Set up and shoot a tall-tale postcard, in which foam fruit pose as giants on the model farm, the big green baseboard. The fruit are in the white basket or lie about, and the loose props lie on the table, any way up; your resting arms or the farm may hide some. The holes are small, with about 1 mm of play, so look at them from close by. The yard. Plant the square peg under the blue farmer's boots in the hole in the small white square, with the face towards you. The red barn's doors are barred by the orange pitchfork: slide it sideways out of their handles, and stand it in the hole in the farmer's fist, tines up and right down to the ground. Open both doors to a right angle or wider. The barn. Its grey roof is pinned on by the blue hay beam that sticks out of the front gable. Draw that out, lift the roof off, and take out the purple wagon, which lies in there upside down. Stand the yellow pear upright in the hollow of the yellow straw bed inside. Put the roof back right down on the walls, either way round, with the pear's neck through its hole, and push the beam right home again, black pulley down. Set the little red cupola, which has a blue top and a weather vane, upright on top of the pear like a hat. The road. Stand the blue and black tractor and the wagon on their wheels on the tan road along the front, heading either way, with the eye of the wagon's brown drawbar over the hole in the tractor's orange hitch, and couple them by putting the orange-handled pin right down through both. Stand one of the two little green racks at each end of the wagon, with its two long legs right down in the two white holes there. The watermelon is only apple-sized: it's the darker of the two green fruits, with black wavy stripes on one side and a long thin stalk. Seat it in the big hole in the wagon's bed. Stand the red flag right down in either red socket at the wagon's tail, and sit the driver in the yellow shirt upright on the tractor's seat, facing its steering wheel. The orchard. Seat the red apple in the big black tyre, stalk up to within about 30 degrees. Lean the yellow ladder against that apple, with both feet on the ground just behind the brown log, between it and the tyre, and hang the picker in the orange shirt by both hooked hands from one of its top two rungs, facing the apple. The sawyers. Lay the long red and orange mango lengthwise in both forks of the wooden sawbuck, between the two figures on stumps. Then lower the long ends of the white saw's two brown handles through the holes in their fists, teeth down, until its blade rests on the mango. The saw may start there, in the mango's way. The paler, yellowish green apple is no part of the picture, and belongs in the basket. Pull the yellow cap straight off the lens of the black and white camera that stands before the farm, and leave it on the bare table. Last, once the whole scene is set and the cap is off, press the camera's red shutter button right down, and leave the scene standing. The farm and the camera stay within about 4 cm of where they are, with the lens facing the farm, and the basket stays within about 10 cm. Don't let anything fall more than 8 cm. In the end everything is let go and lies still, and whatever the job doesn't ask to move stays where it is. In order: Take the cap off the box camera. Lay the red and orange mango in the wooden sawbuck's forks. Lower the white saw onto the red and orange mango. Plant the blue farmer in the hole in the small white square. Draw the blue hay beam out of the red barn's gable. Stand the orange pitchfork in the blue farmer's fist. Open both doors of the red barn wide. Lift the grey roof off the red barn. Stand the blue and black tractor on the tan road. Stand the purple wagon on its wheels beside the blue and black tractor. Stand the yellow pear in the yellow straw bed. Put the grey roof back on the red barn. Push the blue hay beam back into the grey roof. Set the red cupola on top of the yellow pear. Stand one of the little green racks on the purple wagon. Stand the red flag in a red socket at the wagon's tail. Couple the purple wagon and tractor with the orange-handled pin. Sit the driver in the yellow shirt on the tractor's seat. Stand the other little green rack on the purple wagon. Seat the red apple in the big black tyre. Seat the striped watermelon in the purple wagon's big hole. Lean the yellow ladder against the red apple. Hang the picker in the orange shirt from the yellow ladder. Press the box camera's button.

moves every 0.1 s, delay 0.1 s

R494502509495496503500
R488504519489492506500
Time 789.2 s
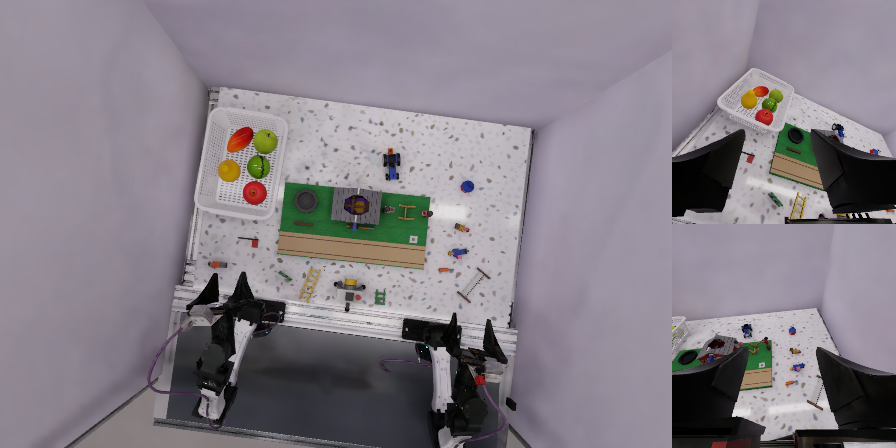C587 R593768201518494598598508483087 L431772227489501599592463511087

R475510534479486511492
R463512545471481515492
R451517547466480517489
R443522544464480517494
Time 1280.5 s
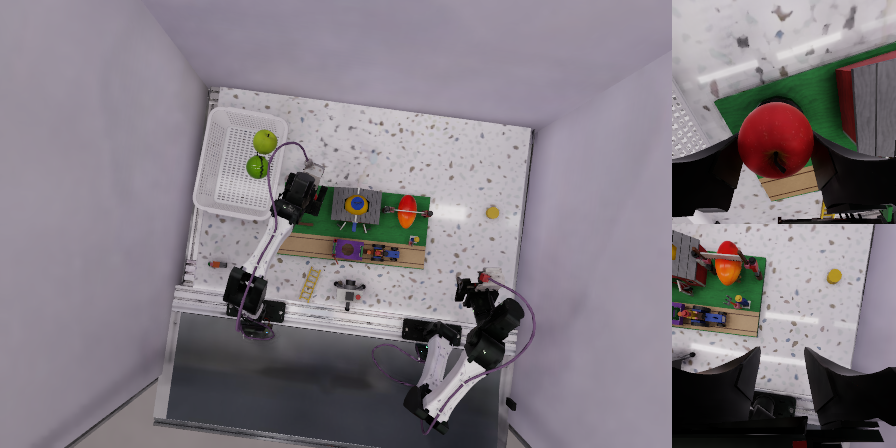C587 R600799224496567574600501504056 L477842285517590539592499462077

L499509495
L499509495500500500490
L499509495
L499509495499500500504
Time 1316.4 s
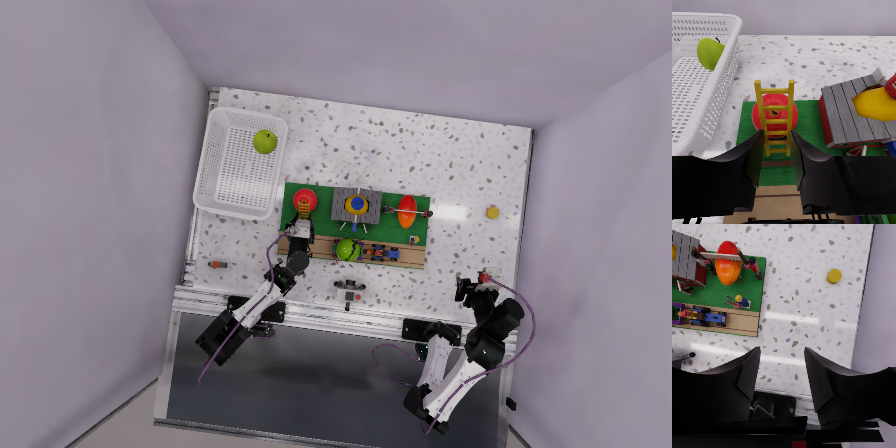C587 R600799224496567574600501504056 L476830271510525596599501490035

L498500501
L500497501
L500497501
hold
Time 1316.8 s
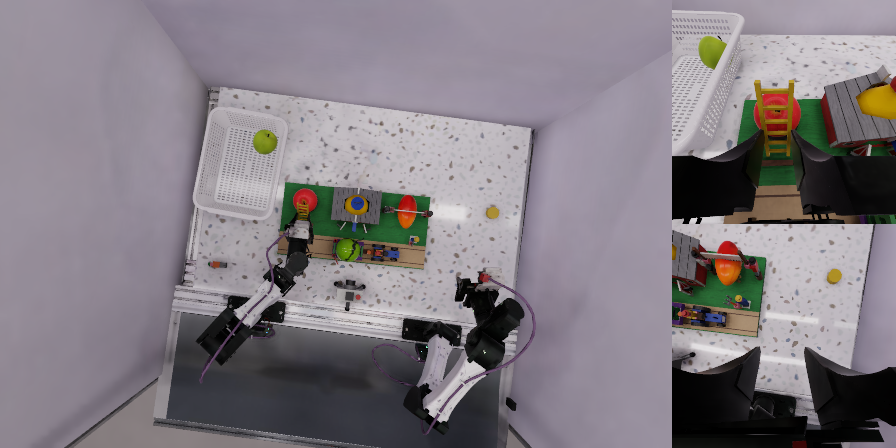C587 R600799224496567574600501504056 L475830271509523597600501490035

hold
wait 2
L499506499498499500490
L498511499
L498516499
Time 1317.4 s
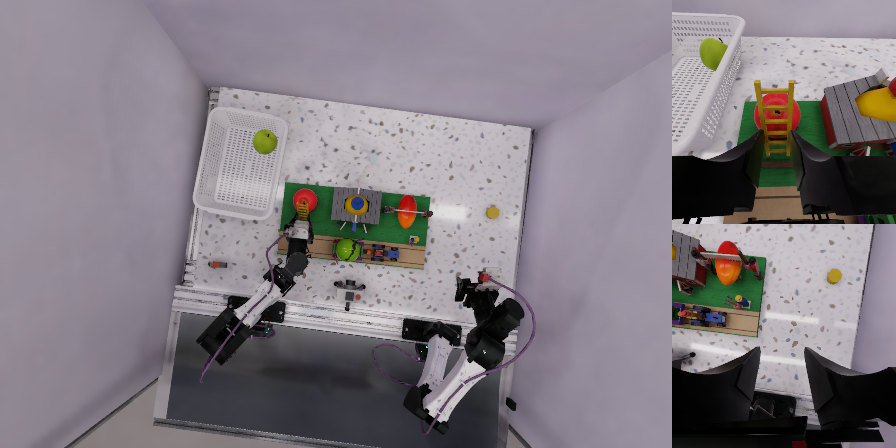C587 R600799224496567574600501504056 L475830271509523597600501491035

L499517499
L500511500
L502504501
L503501502502500497490
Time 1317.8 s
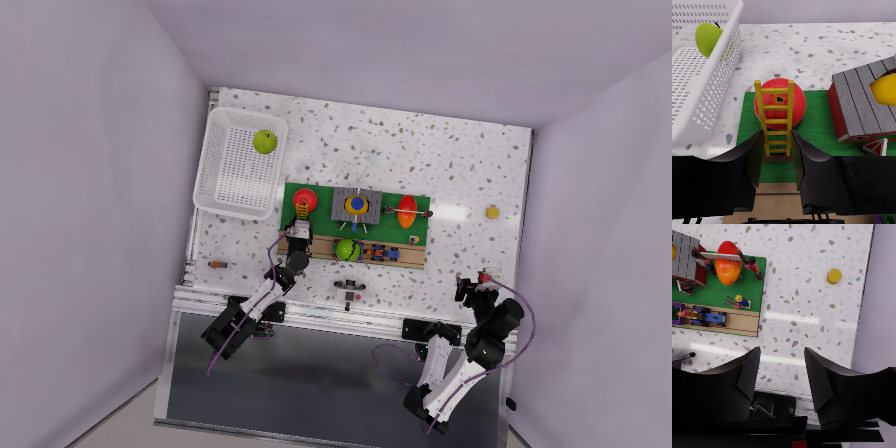C587 R600799224496567574600501504056 L474836270508526596600503491035

L502502502502500497490
L502503501
L502503501
L502501501
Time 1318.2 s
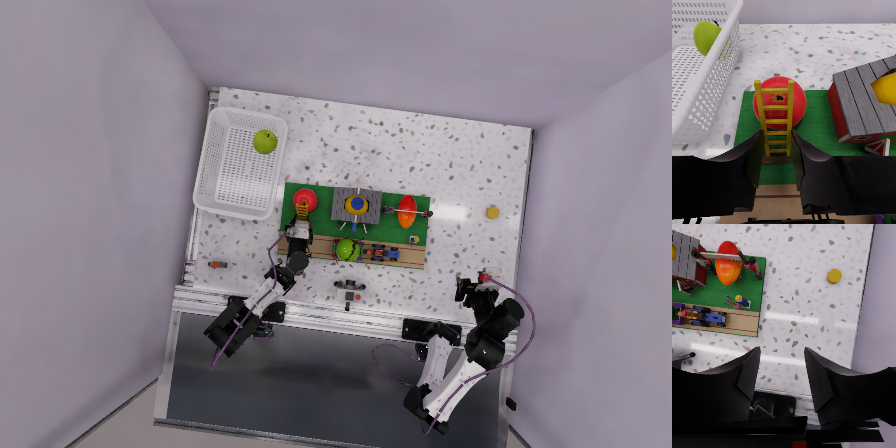C587 R600799224496567574600501504056 L474837270508525597600502491035

L502503501
L502504500
L502503501
L502501500
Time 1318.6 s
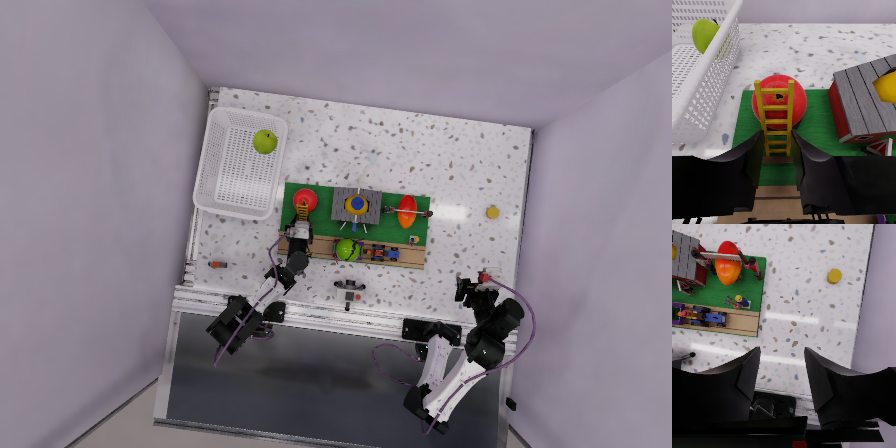C587 R600799224496567574600501504056 L474839271508524597600502491035

hold
hold
hold
hold
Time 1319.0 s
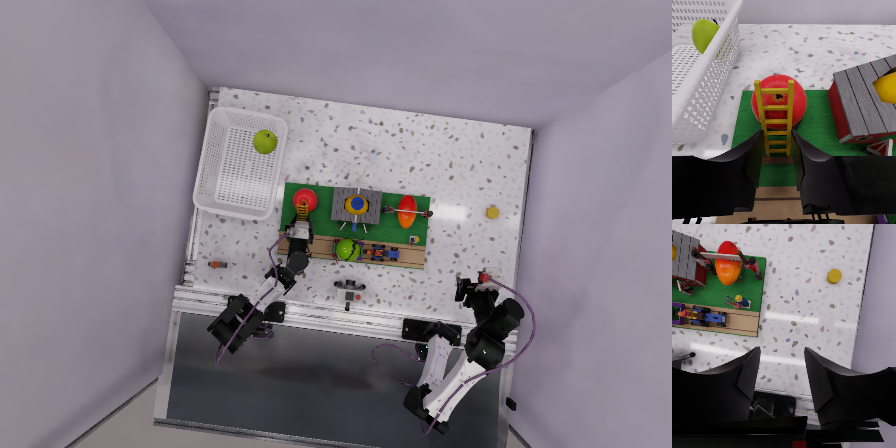C587 R600799224496567574600501504056 L474839271508524597600502491035

L501500500499500499524
L501500500499500499524
L501500500500500499520
hold
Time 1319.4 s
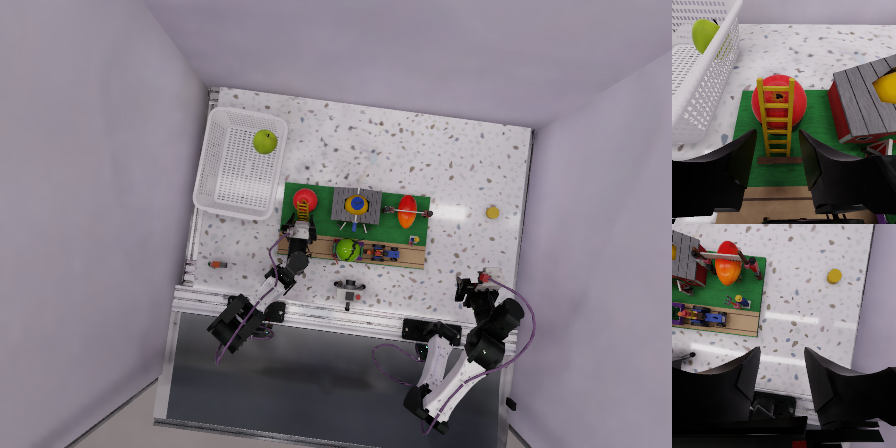C587 R600799224496567574600501504056 L474839271508524597600502491057

hold
hold
hold
L497499493499500501500
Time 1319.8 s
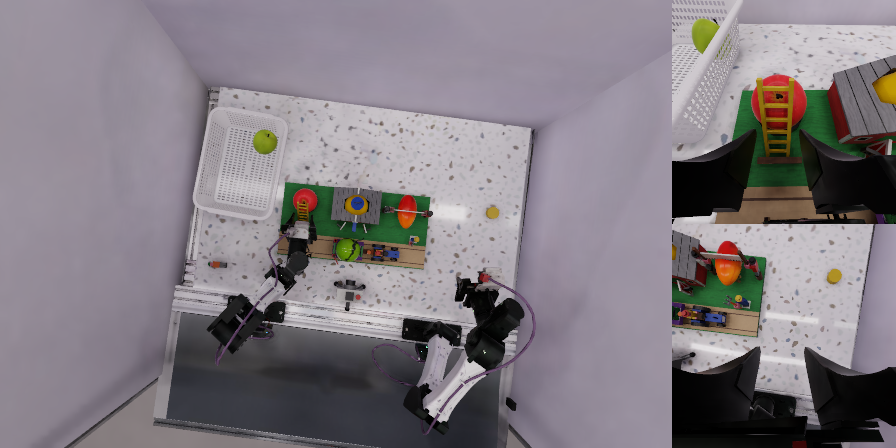C587 R600799224496567574600501504056 L474839271508524597600501492058

L494499485498500503500
L494491479
L496484476499500501500
L499483478
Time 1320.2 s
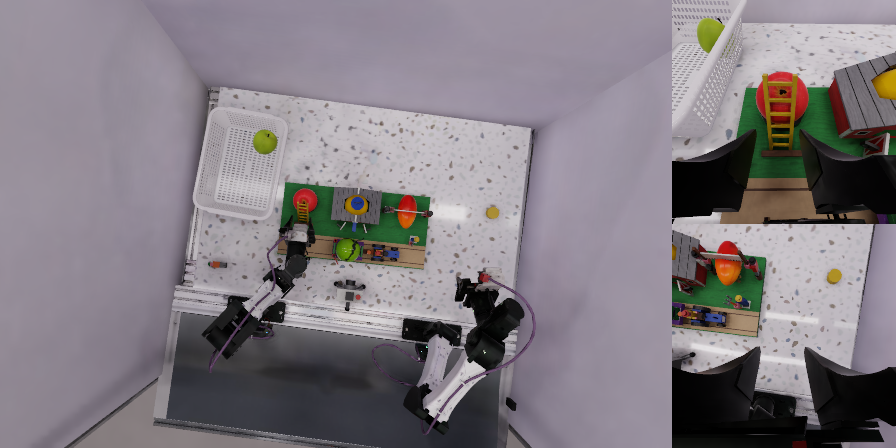C587 R600799224496567574600501504056 L473836268508523597600501492058

L497489480
L495500483497499505500
L495505486496499505500
L495506491497499505500
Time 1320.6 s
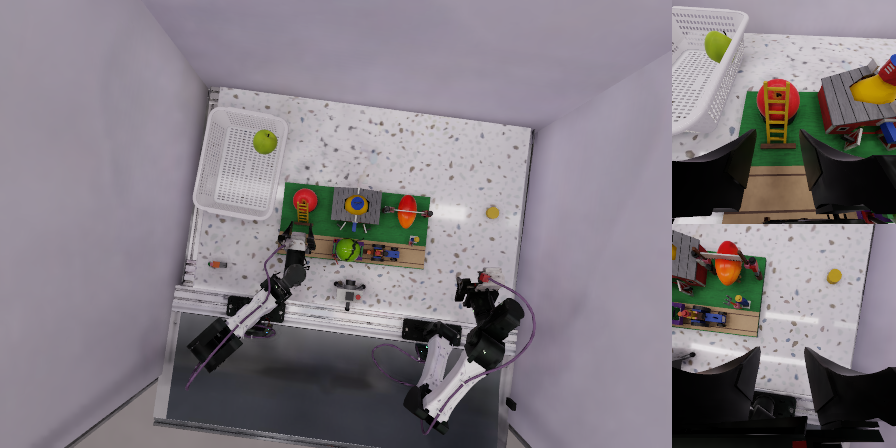C587 R600799224496567574600501504056 L474830263509521597600499491058

L496506494497499504500
L497505495498499503500
L498504496
L499502496
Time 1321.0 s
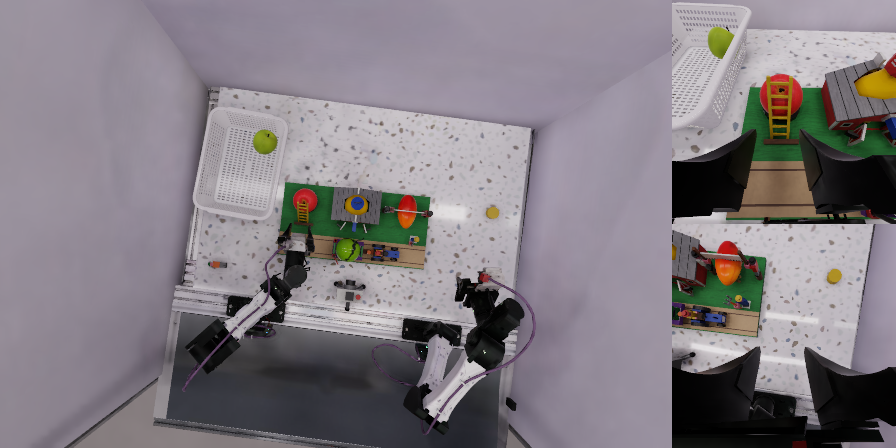C587 R600799224496567574600501504056 L473831262507523597600500493058

L500502497
L500502497
L500501498
hold
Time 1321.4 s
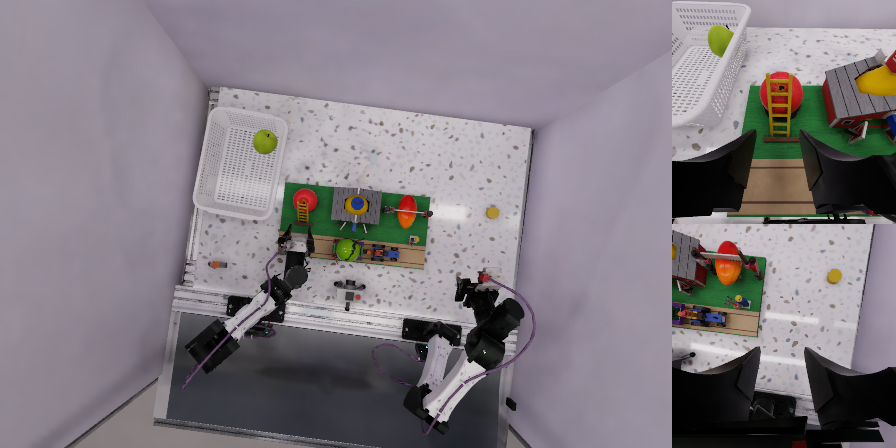C587 R600799224496567574600501504056 L473831261507524597600502492058

hold
hold
hold
L497488507497497499494
L494477515495493498494
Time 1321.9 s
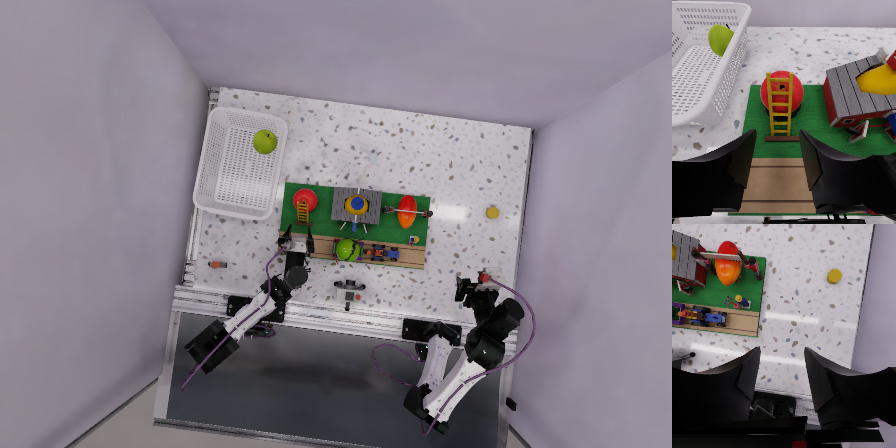C587 R600799224496567574600501504056 L473832261507525597600502493057

L484453521491487496492
L475434524489483494500
L457436508485480494500
L442451491481478495500
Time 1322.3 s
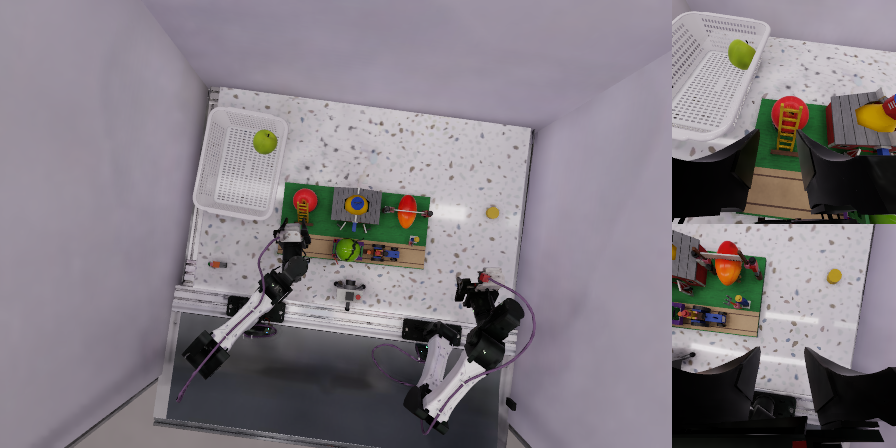C587 R600799224496567574600501504056 L469815267495528596600496506049

L428489475475473495500
L420515469471469493500
L422542465470465490500
L428554462472464488500
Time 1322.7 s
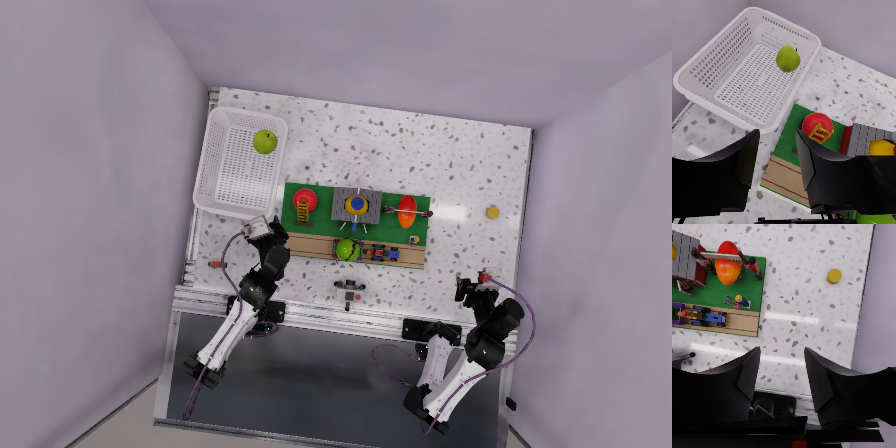C587 R600799224496567574600501504056 L447805264471544585592491537049

L438555456477462485500
L444554452480461484500
L449554443481458484500
L453552437482456484500
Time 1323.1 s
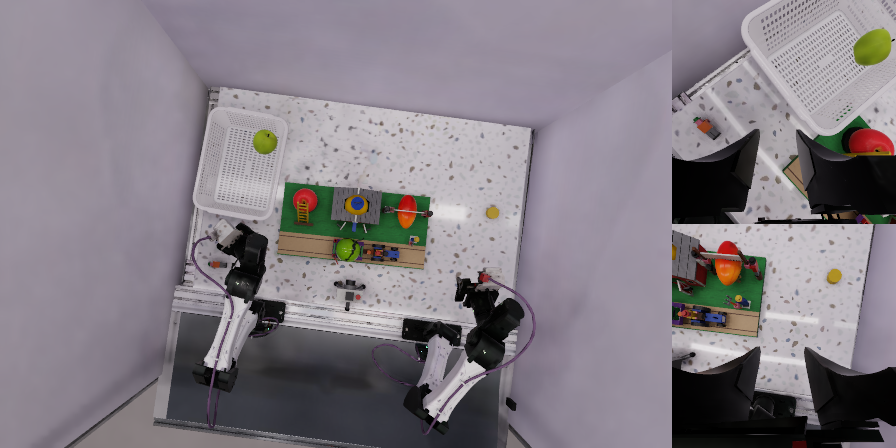C587 R600799224496567574600501504056 L426819252448564557569491572049

L462545435485457485500
L469540435486457486500
L479534444488465489500
L486528453491471491500
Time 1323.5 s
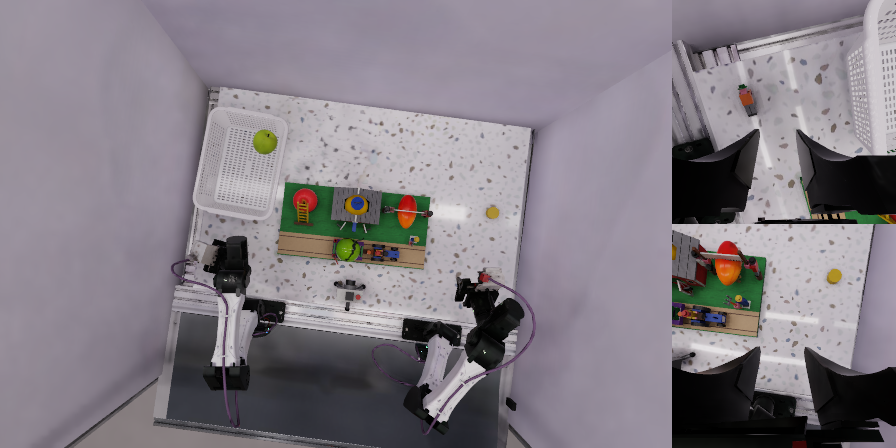C587 R600799224496567574600501504056 L413831235439576522530496595049

L491526469493482494500
L493524481495490495500
L495519490496495496500
L496515497498498497500
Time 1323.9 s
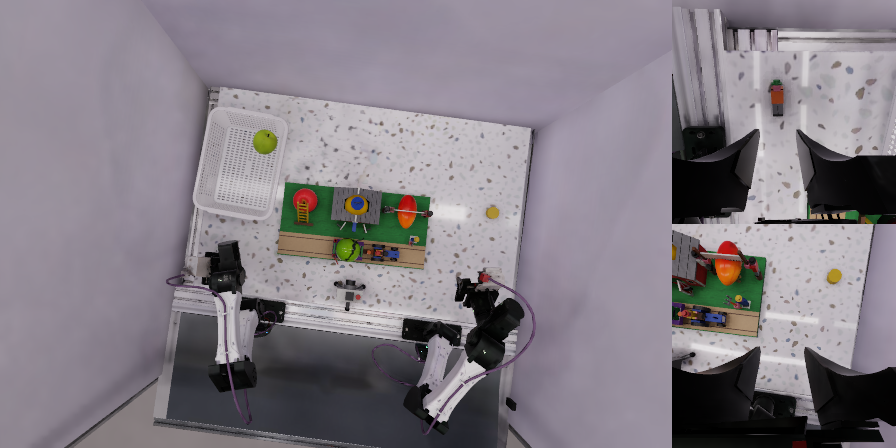C587 R600799224496567574600501504056 L410838226440580506510500600049

L499510500
L500507500
L500505498498502498500
L501504497497502498500
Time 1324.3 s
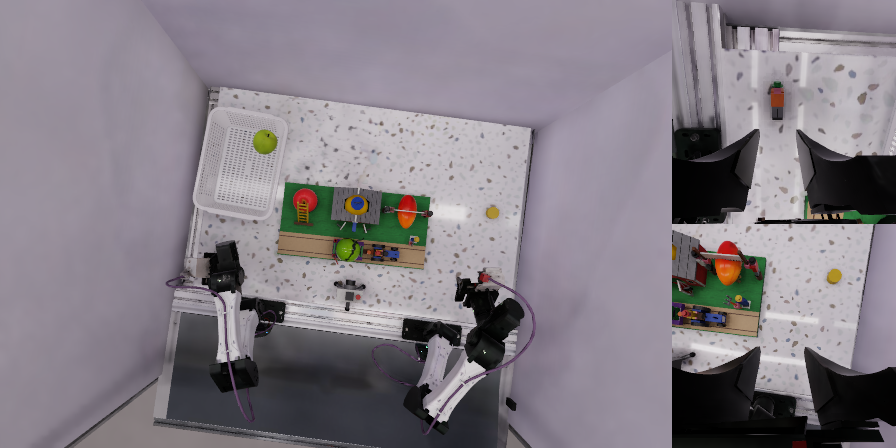C587 R600799224496567574600501504056 L409840226440580506508498600049

L501505496497501498500
L501505496496501498500
L500504496497501499500
L500503497
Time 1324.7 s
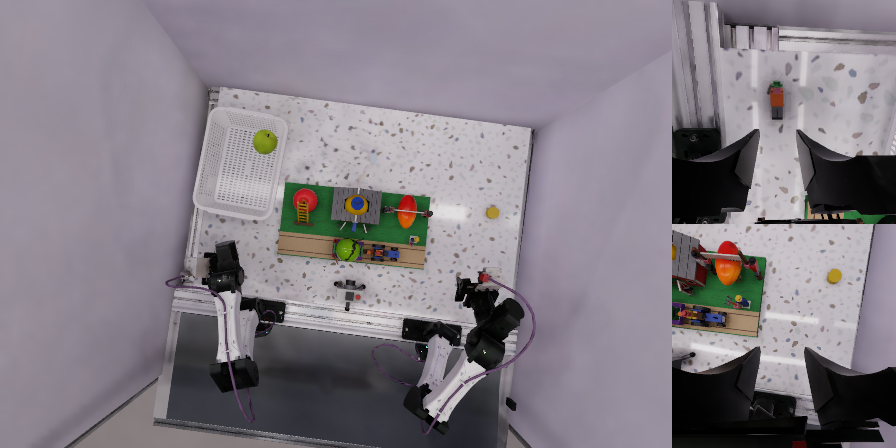C587 R600799224496567574600501504056 L409840226441581506508499600049

L500502498
hold
hold
hold
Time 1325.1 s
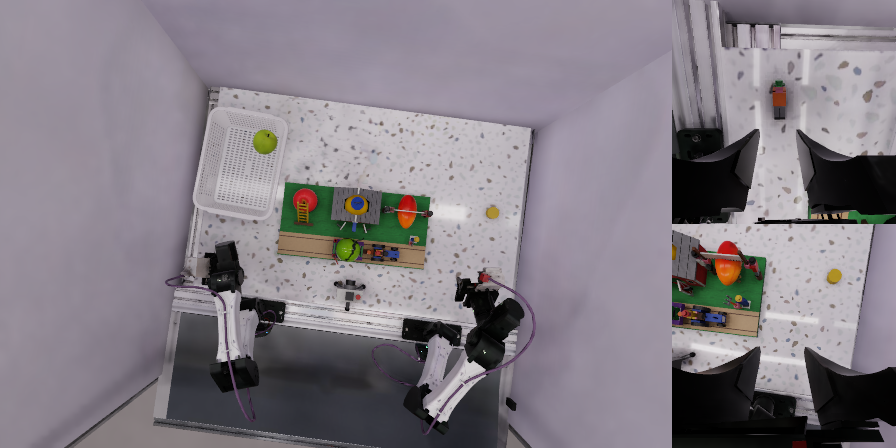C587 R600799224496567574600501504056 L409841226442581505509500600049

L496507502
L493515503499500501500
L493514502
L493515504
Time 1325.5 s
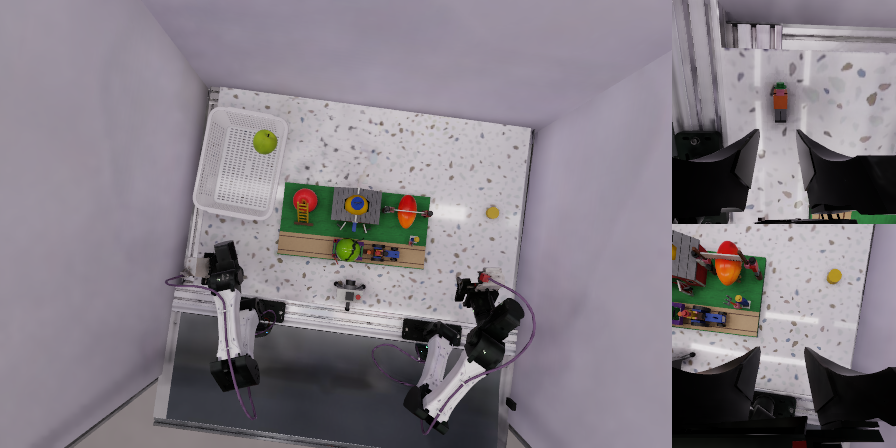C587 R600799224496567574600501504056 L408843225442581503508502600049

L493511507
L492512506
L493510506
L494508506
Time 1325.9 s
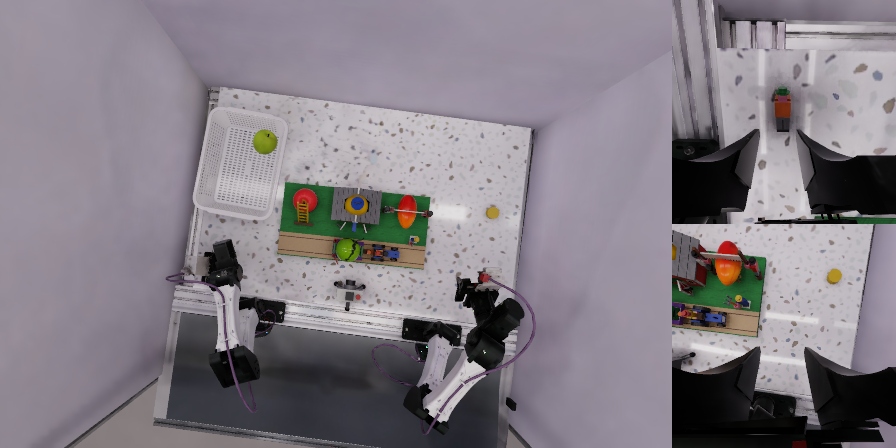C587 R600799224496567574600501504056 L406848225442581501508504600049

L495507506
L496506506
L496506505
L496506505
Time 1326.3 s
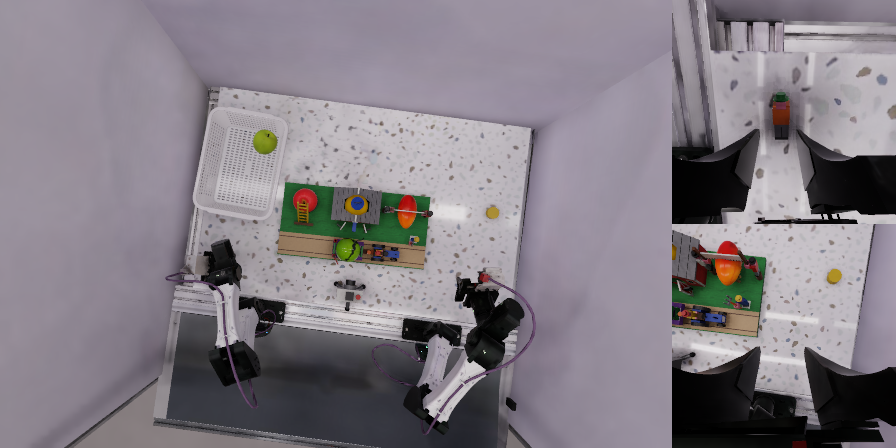C587 R600799224496567574600501504056 L405851225441581502509504600049

L496505504
L497503504
L499500504
L499499503
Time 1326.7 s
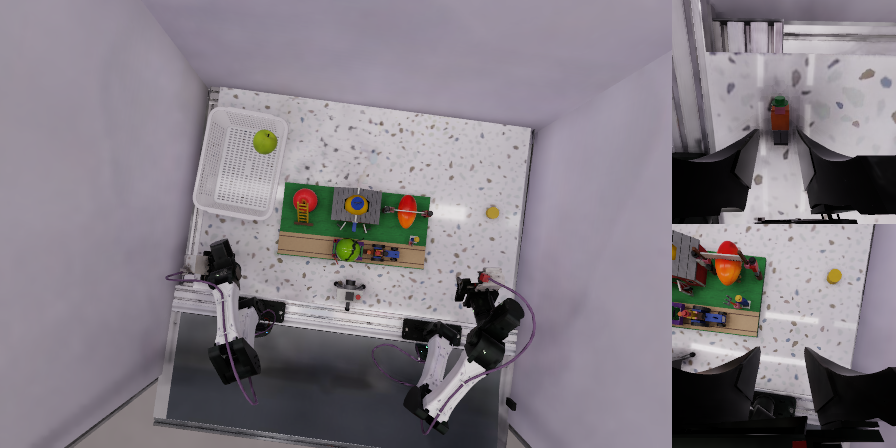C587 R600799224496567574600501504056 L404853226441581502509504600049

L500499502
L500499502
hold
hold
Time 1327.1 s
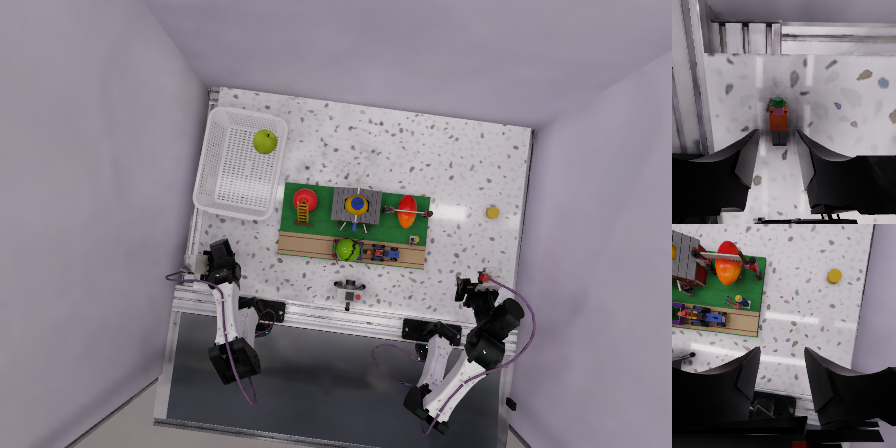C587 R600799224496567574600501504056 L404853226441581503509503600049

hold
L500500501501500500460
L500500500501500500460
L500500500501500500472
L500500500500500500492
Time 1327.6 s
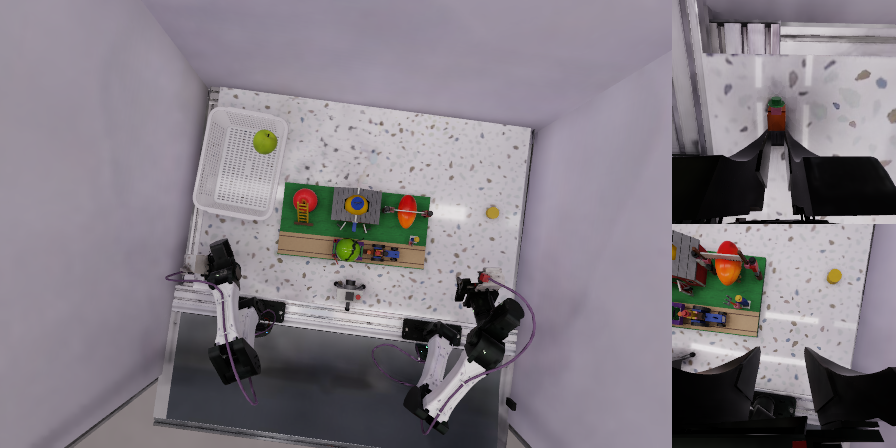C587 R600799224496567574600501504056 L404853226441581504509502600017

L500500500500500500492
L500500500500500500492
L500490500
L499481500
L500472500
L499466502
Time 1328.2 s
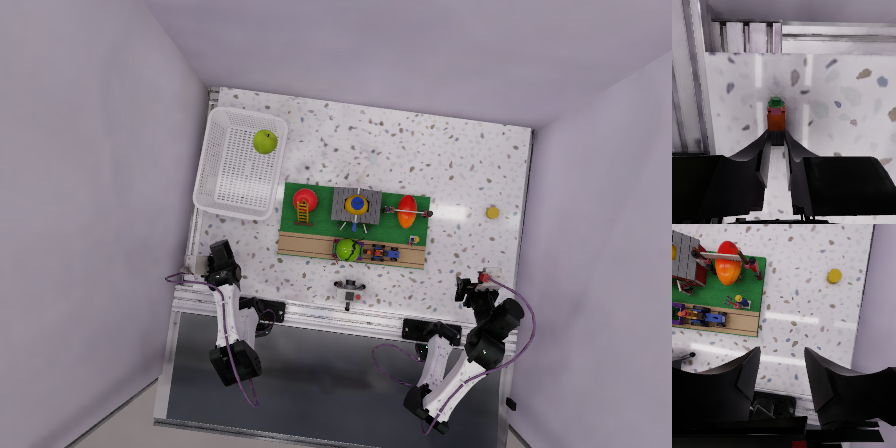C587 R600799224496567574600501504056 L404851226441581504509502600017

L499468502
L500474499
L500481496497500499490
L500483497
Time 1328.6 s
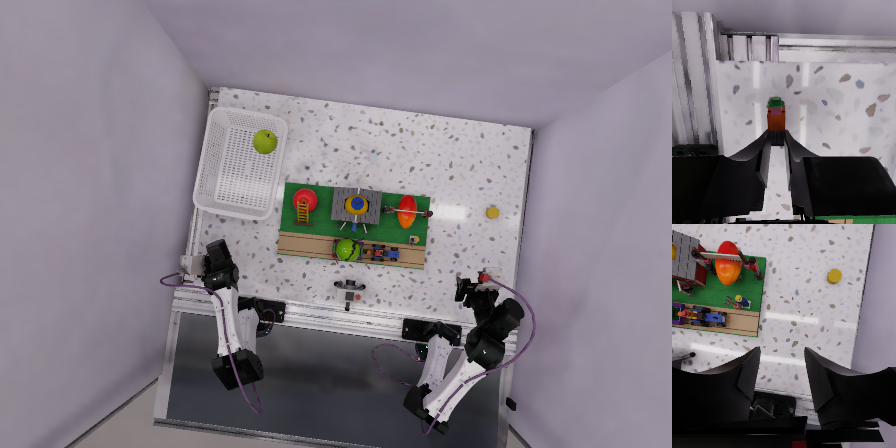C587 R600799224496567574600501504056 L404844227441581505510501600017

L500486499
L499488501
L499490502
L499491503
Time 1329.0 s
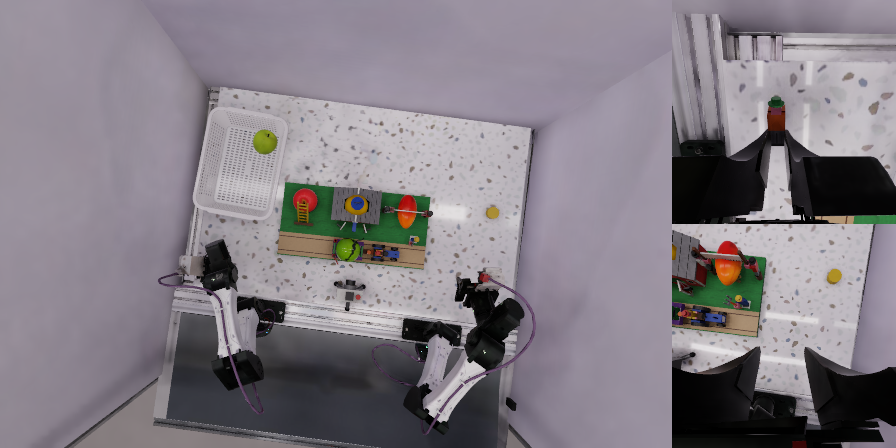C587 R600799224496567574600501504056 L404843225442581503510503599017

L499490504
L498490504
L498492503
L499496501
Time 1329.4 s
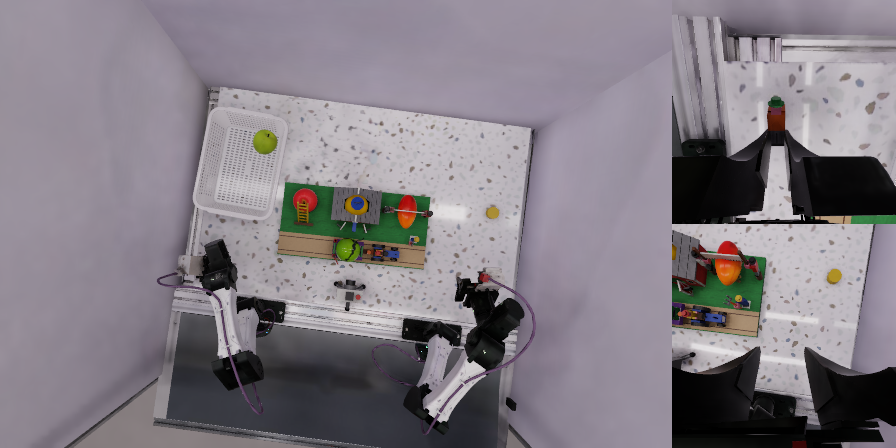C587 R600799224496567574600501504056 L404841226442581504510503599017

hold
hold
hold
hold
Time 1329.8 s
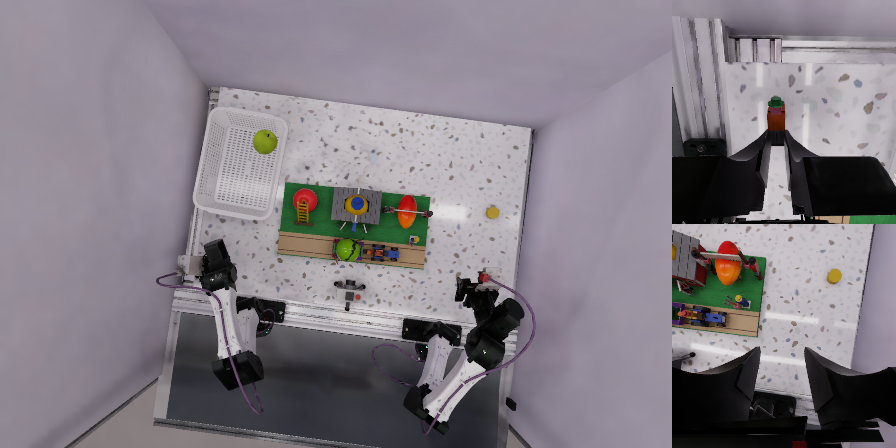C587 R600799224496567574600501504056 L404840226442581503510503599017

hold
L502492512502505501490
L505485523503511502490
L512472542506521504490
L520464555507530506490
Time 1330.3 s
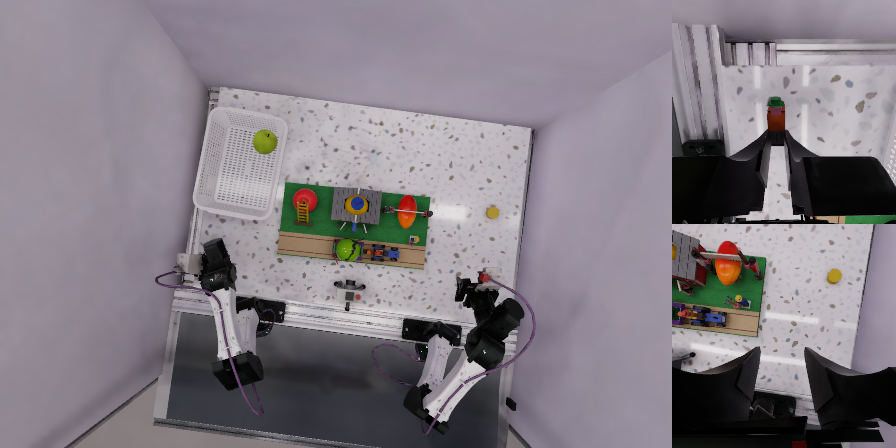C587 R600799224496567574600501504056 L404837229441580508514500599017

L528458561508535507490
L532454563509536508490
L538452559510536509490
L542451557511535509490
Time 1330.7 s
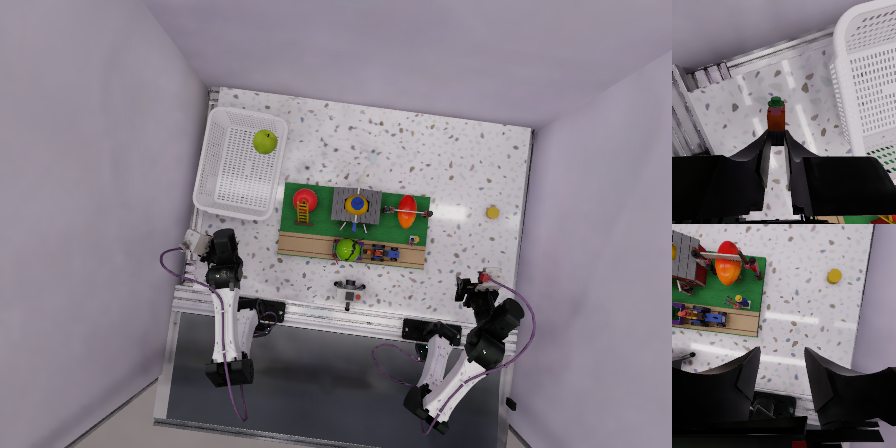C587 R600799224496567574600501504056 L412824246443575534546495589017

L550456554512536510490
L556460553514536510490
L563472553515537511490
L568480555517537511490
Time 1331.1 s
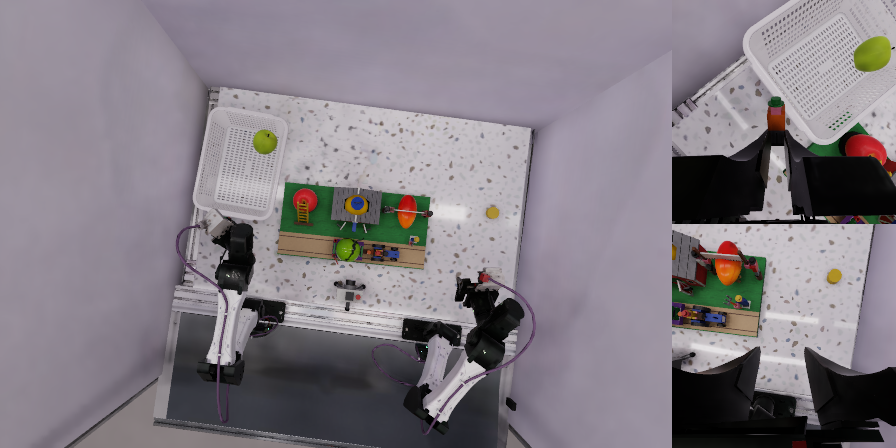C587 R600799224496567574600501504056 L426812260455566561576492565017

L573489552520536511490
L577497548521536510490
L581504535522535509490
L582504526523534509490
